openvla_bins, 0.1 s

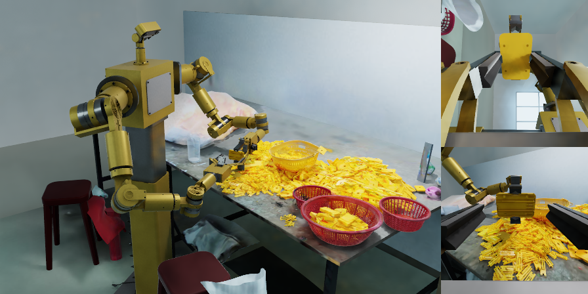R 59 47 1881, 40 -32 86, 91 14 -38, 90. L 73 37 1912, -41 32 -86, 0 -94 -35, 46. Camera 873, 0 -94 -34

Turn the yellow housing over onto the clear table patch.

129 127 131 128 128 128 253 128 128 128 128 128 128 113
